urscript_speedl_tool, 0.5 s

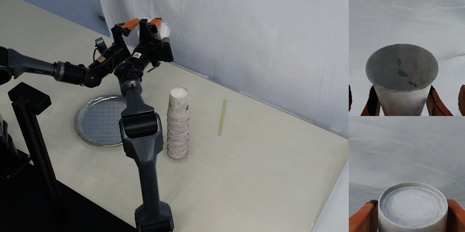R -44 835 1163, 39 -3 92, 21 98 -6, 62. L -104 848 1153, 71 -22 67, -26 -96 -3, 100. Camera 1215, 0 72 69, 100 0 0

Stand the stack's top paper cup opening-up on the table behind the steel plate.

speedl(in_tool([-0.002, 0.000, 0.000, 0.00, 0.00, 0.00]), a=5) # right
rq_move(125) # right
speedl(in_tool([0.001, -0.002, 0.056, 0.00, 0.01, 0.00]), a=5) # left
rq_move(100) # left
